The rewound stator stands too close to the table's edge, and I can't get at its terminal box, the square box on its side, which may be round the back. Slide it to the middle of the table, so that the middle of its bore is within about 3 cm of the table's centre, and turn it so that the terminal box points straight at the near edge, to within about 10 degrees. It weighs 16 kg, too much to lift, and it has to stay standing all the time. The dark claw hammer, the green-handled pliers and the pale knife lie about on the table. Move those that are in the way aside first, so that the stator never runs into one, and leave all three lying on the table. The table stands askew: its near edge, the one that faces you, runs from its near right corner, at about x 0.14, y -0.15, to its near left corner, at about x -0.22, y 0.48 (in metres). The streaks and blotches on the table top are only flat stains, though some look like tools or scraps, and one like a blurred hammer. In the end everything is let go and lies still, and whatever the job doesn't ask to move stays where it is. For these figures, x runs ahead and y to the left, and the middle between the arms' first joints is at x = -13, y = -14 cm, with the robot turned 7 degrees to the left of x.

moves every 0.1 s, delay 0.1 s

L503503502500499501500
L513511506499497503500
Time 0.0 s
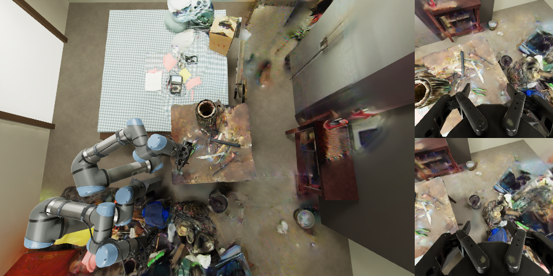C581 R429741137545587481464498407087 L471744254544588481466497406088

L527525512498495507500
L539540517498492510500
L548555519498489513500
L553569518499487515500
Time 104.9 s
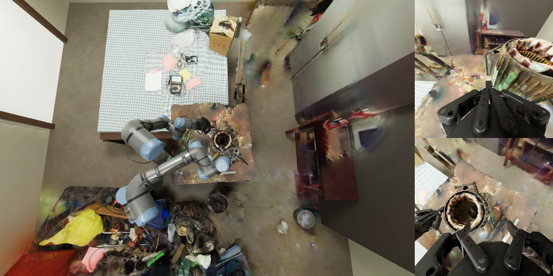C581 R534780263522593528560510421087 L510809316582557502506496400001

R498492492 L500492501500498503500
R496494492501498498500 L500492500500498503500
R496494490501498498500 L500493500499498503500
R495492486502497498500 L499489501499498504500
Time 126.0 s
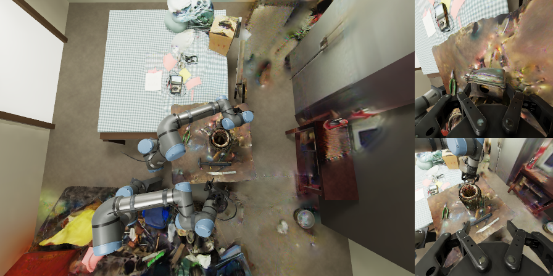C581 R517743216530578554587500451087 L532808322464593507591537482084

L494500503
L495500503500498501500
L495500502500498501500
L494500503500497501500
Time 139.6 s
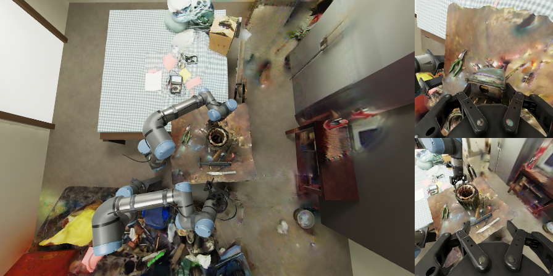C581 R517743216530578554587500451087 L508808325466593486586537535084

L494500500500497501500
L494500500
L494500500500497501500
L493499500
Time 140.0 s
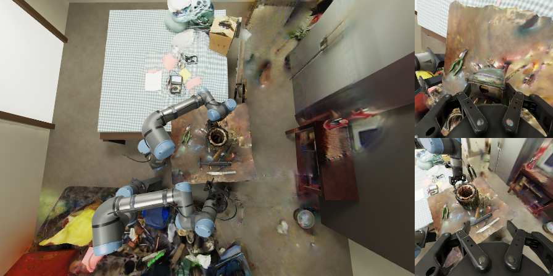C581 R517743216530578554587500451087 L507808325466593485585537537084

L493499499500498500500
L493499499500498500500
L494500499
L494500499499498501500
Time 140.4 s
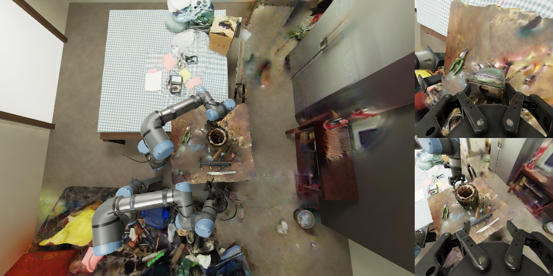C581 R517743216530578554587500451087 L506808324467593484584537539084

L494500499499498501500
L493499499500497501500
L493500499
L493500499500498501500
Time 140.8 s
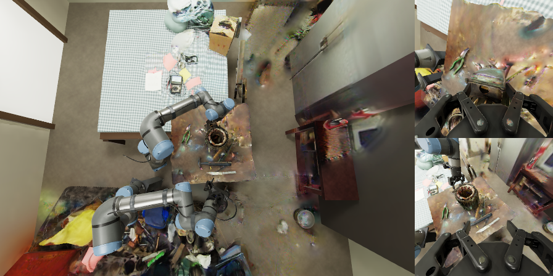C581 R517743216530578554587500451087 L505808324467593483583537541084

L494499499499498501500
L494499499
L493500499500498501500
L493500498500498501500
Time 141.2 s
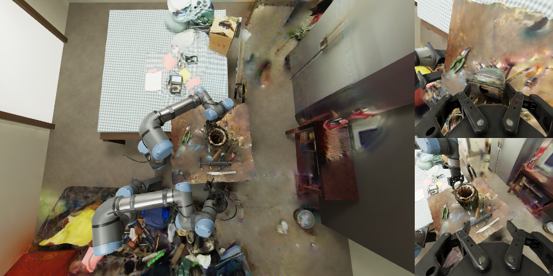C581 R517743216530578554587500451087 L504808324467593482582537543084

L493500498500497501500
L494499498
L494499498499498501500
L494500498499498501500
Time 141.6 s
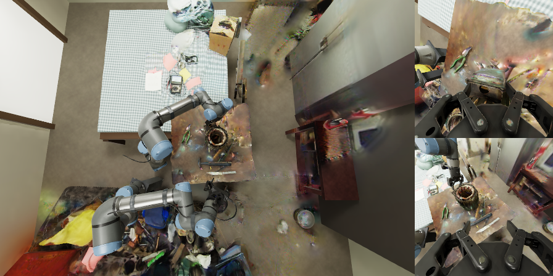C581 R517743216530578554587500451087 L503808324468593482581537545084

L493500498500497501500
L493500498
L494500499500498500500
L494499499499498500500
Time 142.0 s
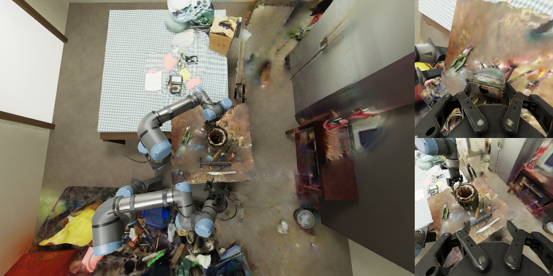C581 R517743216530578554587500451087 L502808323468593481580537548084

L494499498
L493499498500498501500
L494499498500498501500
L494500498500497501500
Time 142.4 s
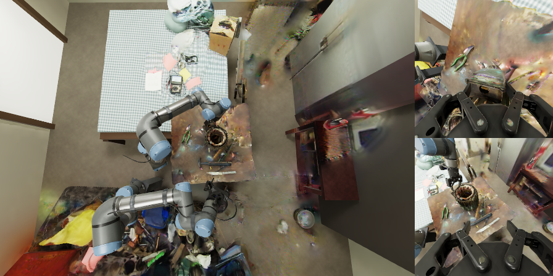C581 R517743216530578554587500451087 L501808323469593480579537549084

L494500498
L493500498500498501500
L494500498499498501500
L494500498
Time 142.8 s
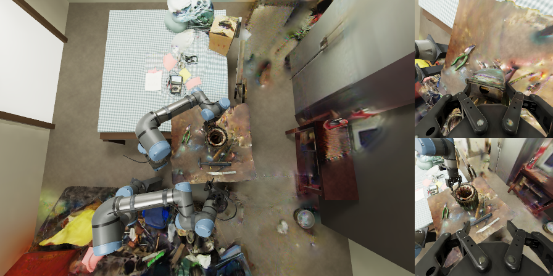C581 R517743216530578554587500451087 L500808323469593480577537552084

L494500498499498501500
L493500498500498501500
L494499498500497501500
L494499498
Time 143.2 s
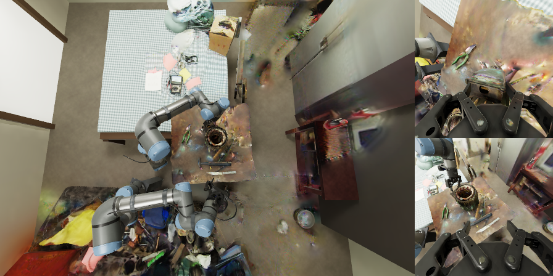C581 R517743216530578554587500451087 L499808322470593479576537553084

L494499498499498501500
L493500498500498501500
L494500498500497500500
L494500498
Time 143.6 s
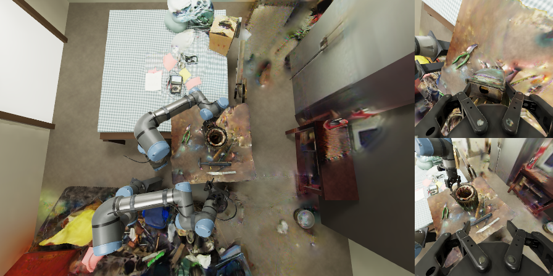C581 R517743216530578554587500451087 L498808322470593478574537555084

L494499498499498501500
L494499498
L494499497499498501500
L495500497500498500500
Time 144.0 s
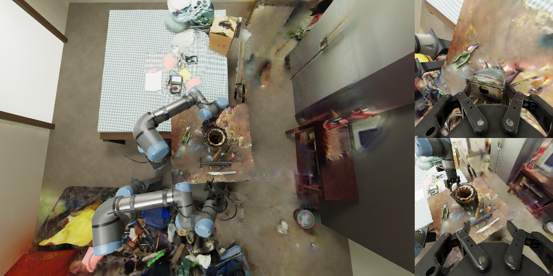C581 R517743216530578554587500451087 L497808322471593477573537557084

L494500497500497500500
L494500497
L494500497499498501500
L494500498499498501500
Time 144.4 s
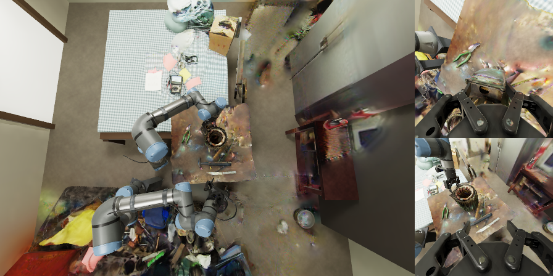C581 R517743216530578554587500451087 L496808321472593477572537559084

L494500497
L493500497500498501500
L495500497
L495500498500498501500
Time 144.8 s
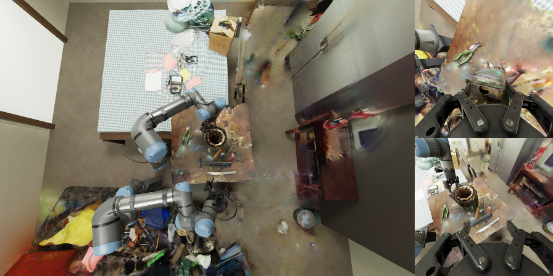C581 R517743216530578554587500451087 L495808321472593476570537561084

L496500498
L496500498
L495500498499498501500
L494500497
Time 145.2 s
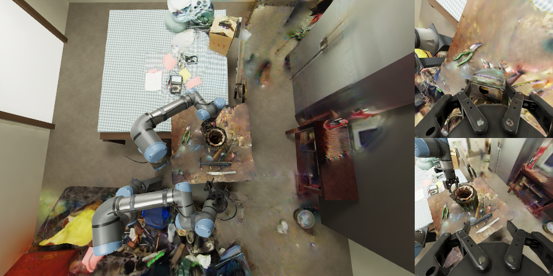C581 R517743216530578554587500451087 L495808321472593476570537562084

L495500497
L495500497500499501500
L495500497500498500500
L495500497
